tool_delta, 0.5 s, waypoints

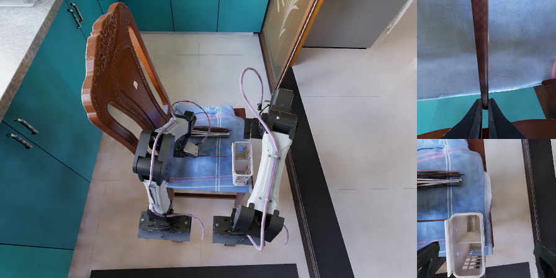R 189 659 411, 4 89 46, 100 0 -8, 90. L -157 908 444, -32 95 -4, -5 -6 -100, 5. Camera 970, 0 87 50, 100 0 0

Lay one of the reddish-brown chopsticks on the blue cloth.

R500500500 L519572506505497498495
